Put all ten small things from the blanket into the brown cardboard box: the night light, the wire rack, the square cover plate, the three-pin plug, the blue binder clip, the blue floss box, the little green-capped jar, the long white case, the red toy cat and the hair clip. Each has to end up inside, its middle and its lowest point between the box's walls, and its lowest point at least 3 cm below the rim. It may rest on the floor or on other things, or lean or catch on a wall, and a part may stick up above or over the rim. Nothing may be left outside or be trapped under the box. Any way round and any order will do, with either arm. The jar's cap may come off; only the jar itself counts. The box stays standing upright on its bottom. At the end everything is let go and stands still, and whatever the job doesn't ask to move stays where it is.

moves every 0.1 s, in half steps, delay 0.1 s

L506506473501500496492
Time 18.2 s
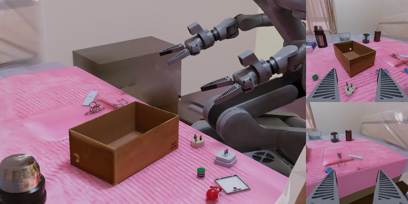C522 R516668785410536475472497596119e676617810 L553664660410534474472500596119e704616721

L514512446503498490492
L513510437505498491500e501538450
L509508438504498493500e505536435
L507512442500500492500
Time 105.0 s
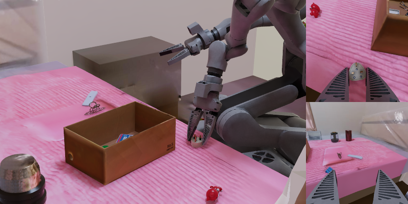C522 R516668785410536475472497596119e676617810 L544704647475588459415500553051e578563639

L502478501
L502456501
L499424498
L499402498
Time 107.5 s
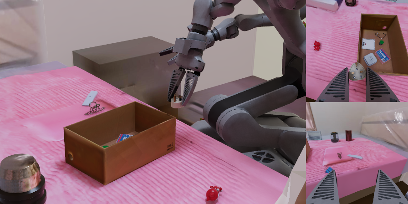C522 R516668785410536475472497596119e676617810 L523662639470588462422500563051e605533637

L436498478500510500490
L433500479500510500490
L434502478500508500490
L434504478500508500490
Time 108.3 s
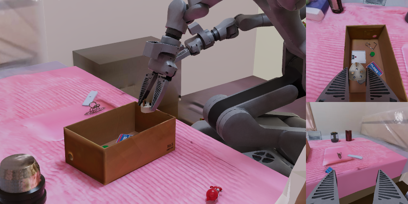C522 R516668785410536475472497596119e676617810 L497663630466588466430500571051e593538640

L449548482
L454554486
L464560489e461552498
L467564490e466558494
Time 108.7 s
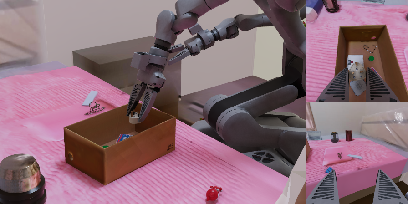C522 R516668785410536475472497596119e676617810 L487672626465588467431500572051e585545641

L481574488
L481572492
L480562496
L482552497e482546497
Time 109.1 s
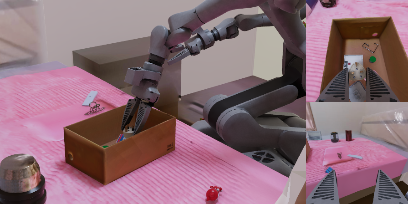C522 R516668785410536475472497596119e676617810 L483685624466588467431500572051e579555641

L486542498e490542493
L500532494
L499524498
L492520500
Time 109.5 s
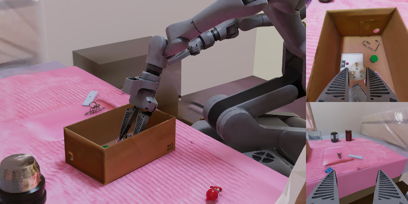C522 R516668785410536475472497596119e676617810 L482692624466588467431500572051e576561641

L491520501
L492514500
L490510499
L490510499
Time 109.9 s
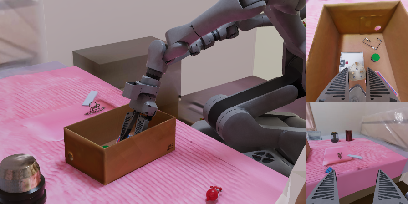C522 R516668785410536475472497596119e676617810 L482696624466588467431500572051e575564641

L491510501e500516494
L491510501e502518492
L499514496
L499508496
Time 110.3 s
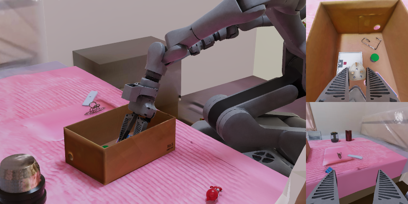C522 R516668785410536475472497596119e676617810 L481698624465588467431500573051e575566641

L494500498
L494498500
L494498500
L494498500
L496500499
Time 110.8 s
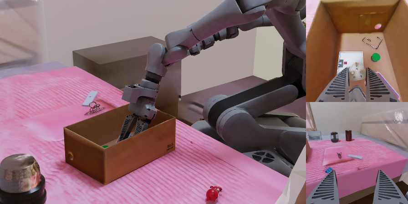C522 R516668785410536475472497596119e676617810 L481699624465588467431500573051e575567641

hold
hold
hold
hold
L498500499500502500516
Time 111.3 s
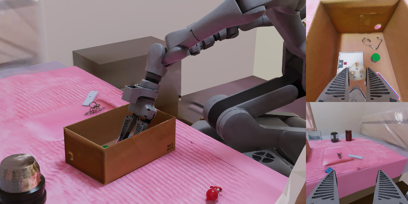C522 R516668785410536475472497596119e676617810 L481699623465588467431500573051e575567641

L498500499500502500516
L502500501500500500515
hold
hold
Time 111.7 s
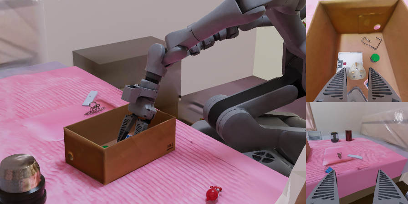C522 R516668785410536475472497596119e676617810 L480699624465588467432500573065e575566641

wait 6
L502456499
L503412497
L504390493
L508388494
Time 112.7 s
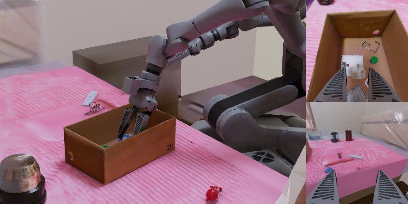C522 R516668785410536475472497596119e676617810 L481688622465587466432501573065e578561639

L516392488
L520396483
L530422476502498499500
L539444468503494497500
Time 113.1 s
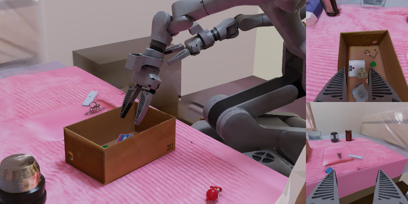C522 R516668785410536475472497596119e676617810 L485668619465587466432501573065e588550635

L549468463505492497500
L552480460505492497500
L555494458505492497500
L553502458505492497500
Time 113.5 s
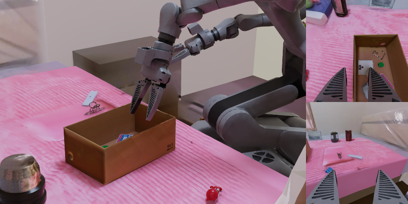C522 R516668785410536475472497596119e676617810 L495662611469589466428501569065e597547631

L554508454505490497500
L554510454503490497500
L553514456503490497500e530496490
L551516457505490497500e527496494
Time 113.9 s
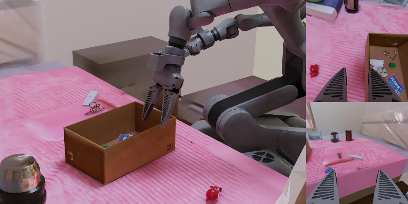C522 R516668785410536475472497596119e676617810 L507665601474590466423501564065e605549627

L541510462506490500500
L548516460507488498500
L550520459507488498500
L551520457505488497500
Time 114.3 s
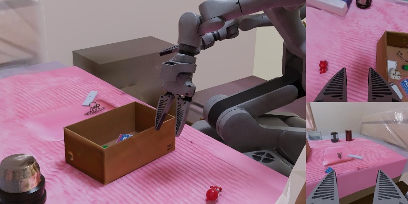C522 R516668785410536475472497596119e676617810 L517668592478592468418500558065e610550625

L551522455505488497500e521504494
L551524455505488497500e520504496
L541516460506490500500
L545522463506490500500
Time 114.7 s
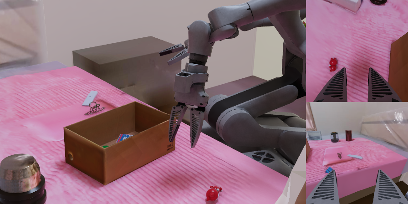C522 R516668785410536475472497596119e676617810 L528673582483593468414501550065e615552623

L550526459504490499500
L548526458504490499500
L546526460504490499500
L546528458504492499500
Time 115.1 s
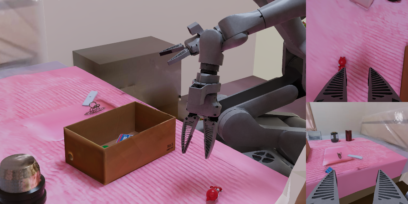C522 R516668785410536475472497596119e676617810 L538678574486594470410501544065e620556621

L528518475
L525518480502496499500
L525522479502496499500
L530524476502496499500
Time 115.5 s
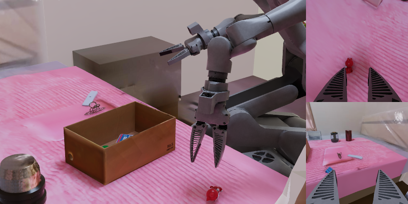C522 R516668785410536475472497596119e676617810 L544682568487595471408500540065e622558620

L519516487
L513518491
L512520493
L514522494
